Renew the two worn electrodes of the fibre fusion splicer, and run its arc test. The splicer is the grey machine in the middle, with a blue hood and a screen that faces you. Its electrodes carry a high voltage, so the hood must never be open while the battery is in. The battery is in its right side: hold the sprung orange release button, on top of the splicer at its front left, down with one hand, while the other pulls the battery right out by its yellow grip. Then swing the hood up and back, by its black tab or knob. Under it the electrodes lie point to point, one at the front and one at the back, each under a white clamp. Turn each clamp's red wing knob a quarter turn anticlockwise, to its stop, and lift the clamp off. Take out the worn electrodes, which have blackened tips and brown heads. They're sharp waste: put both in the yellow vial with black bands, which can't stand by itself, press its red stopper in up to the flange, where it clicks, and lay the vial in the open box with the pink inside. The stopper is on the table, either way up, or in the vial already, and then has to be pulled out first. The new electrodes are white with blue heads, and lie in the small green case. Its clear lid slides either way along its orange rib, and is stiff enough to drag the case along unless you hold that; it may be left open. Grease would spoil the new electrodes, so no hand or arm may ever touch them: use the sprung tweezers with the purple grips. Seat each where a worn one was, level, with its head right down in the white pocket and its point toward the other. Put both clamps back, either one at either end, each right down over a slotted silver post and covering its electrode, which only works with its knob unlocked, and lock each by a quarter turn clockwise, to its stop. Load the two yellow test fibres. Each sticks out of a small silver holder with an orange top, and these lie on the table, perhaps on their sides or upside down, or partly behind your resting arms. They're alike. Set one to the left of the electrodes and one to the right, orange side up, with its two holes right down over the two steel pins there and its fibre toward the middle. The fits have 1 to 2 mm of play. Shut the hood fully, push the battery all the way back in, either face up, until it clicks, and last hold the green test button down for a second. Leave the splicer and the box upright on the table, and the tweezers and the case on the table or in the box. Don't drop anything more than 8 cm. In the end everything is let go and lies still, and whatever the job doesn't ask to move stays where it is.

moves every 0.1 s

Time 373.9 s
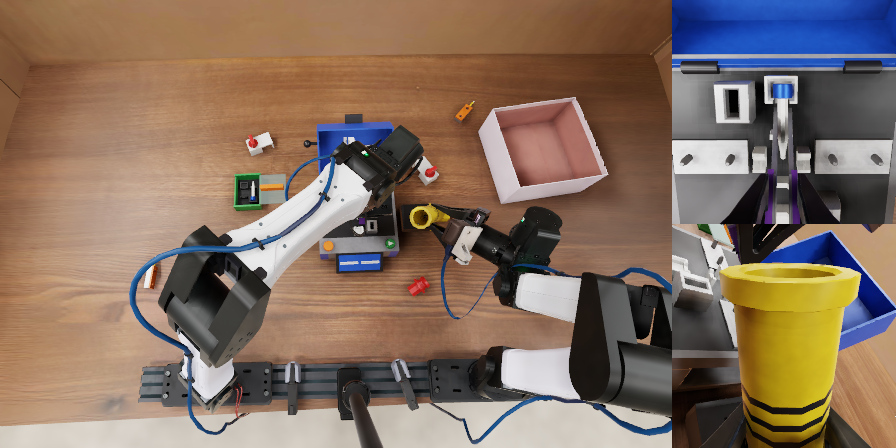C572 R544672313422524558536441573034 L511672316500597524600500502015

hold
L499500500500499500504
L499501500
L499500500
L500500500
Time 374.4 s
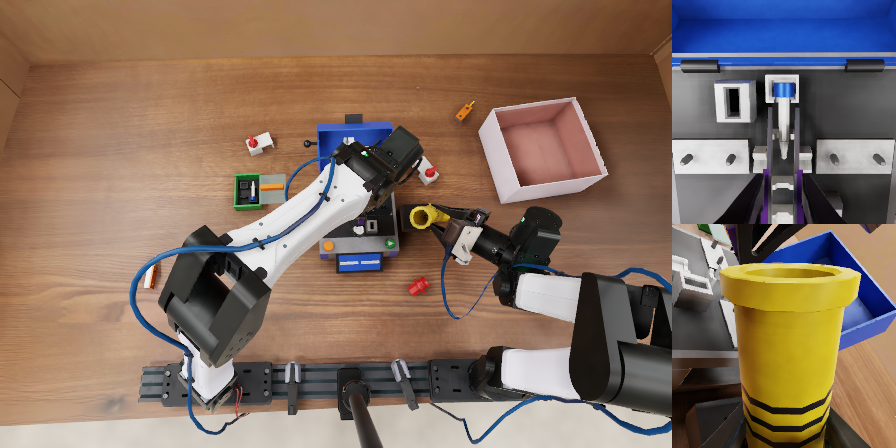C572 R544672313422524558536441573034 L511673316499597524600500502019

hold
hold
L502493502502500498500
L504488504503500497500
L504482504503500496500
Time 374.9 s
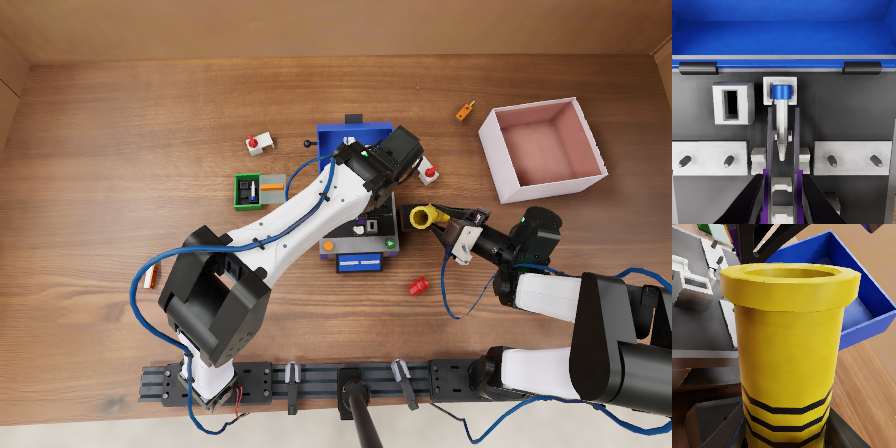C572 R544672313422524558536441573034 L511673316500597524600500502019

L505477505504500496500
L505474505504500496500
L505470505504500496500
L504463505504500495500
L504457505505500495500
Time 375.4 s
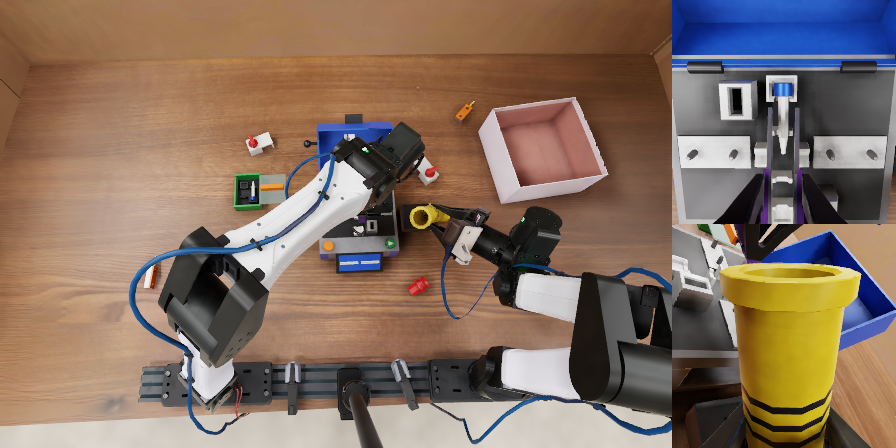C572 R544672313422524558536441573034 L511670316499597523600500502019

L488451507505500495500
L472447509505500496500
L453460512505500496500
L441476516505500496500
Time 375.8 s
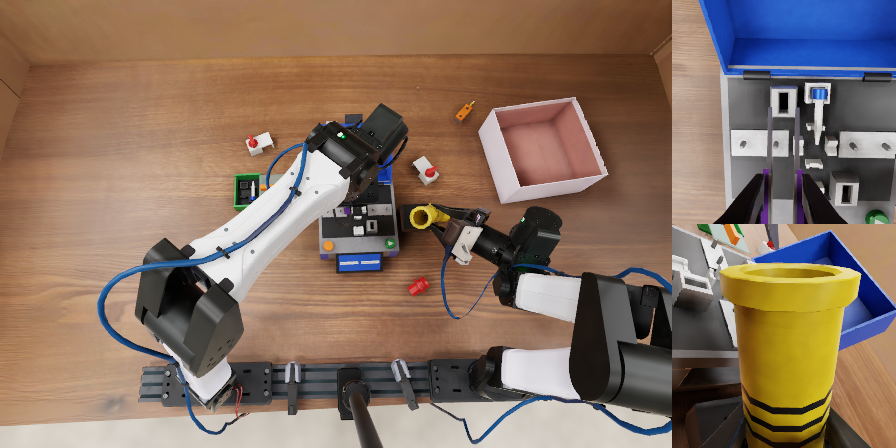C572 R544672313422524558536441573034 L501661318500597525600499505019

L433495512503502498500
L433507507500504500500
L435510505500505500500
L437507506501506500500
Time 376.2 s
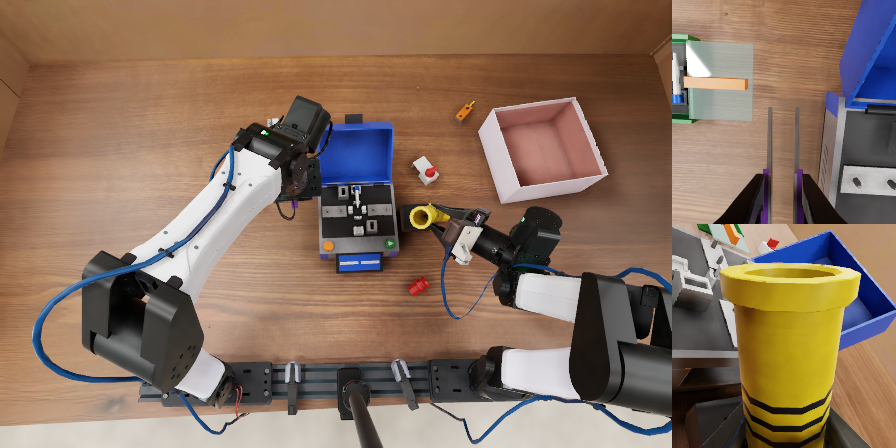C572 R544672313422524558536441573034 L478667322497597524600500509019

L438505506501506500500
L439506506501506500500
L452509505502507499500
L464510503502507499500
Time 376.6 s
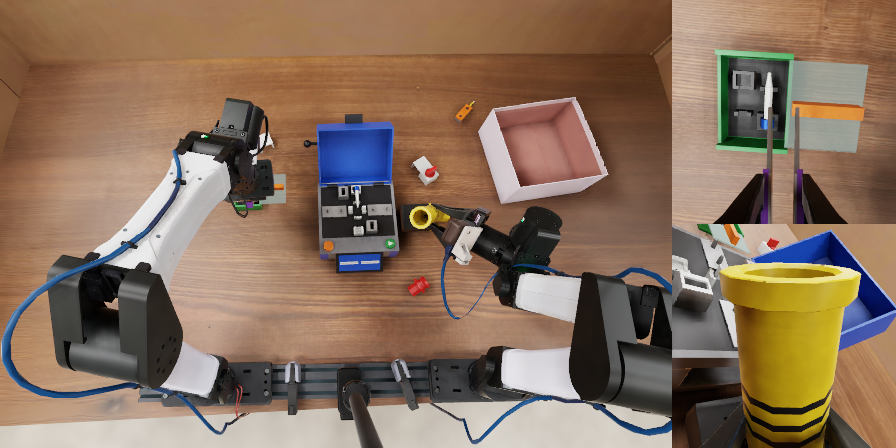C572 R544672313422524558536441573034 L457674325495597523600503509019

L483510501502507499500
L495509501502506498500
L500504500502505498500
L500500499501503498500
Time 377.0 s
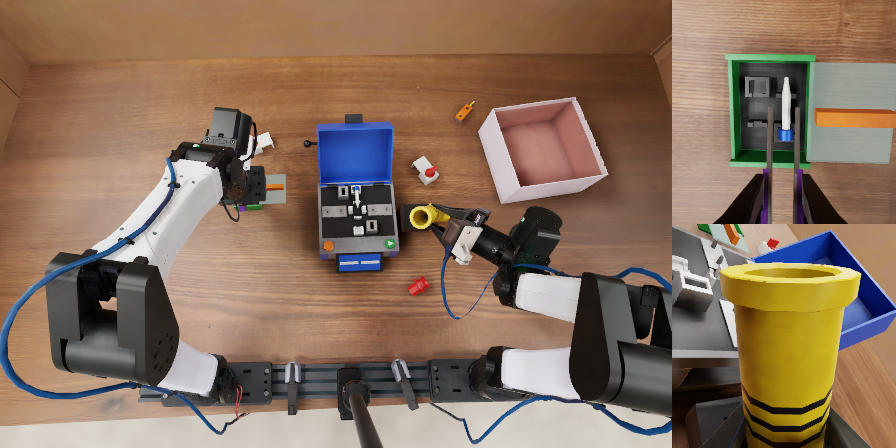C572 R544672313422524558536441573034 L454678325496597524600503505019

L500497500
L500495501
L500495501
L500495502
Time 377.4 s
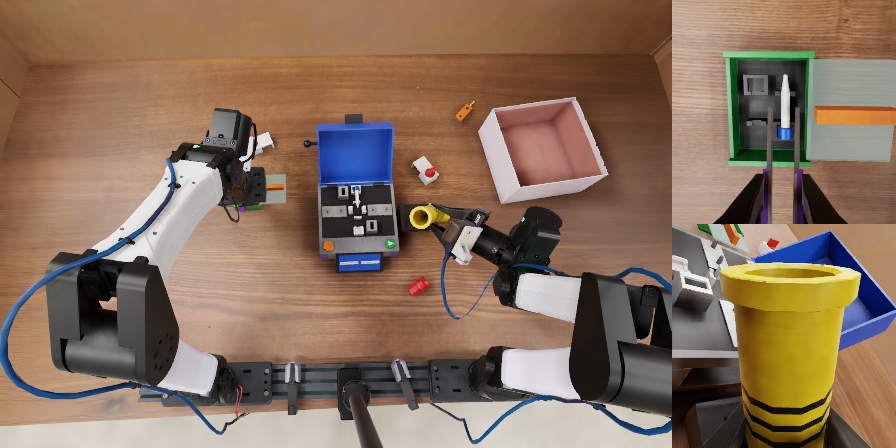C572 R544672313422524558536441573034 L454678324497597524600502504019

L499495501
L499495501
L500495501
L501495501
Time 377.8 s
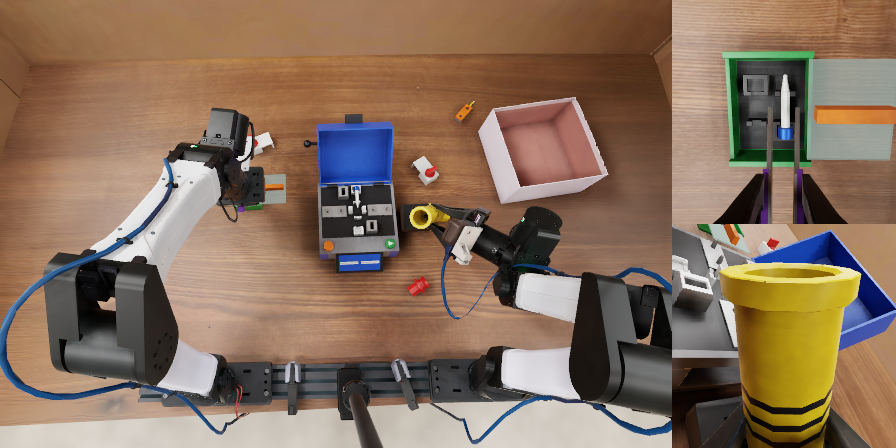C572 R544672313422524558536441573034 L454678324498597524600501503019

L500496501
L500497501
hold
hold
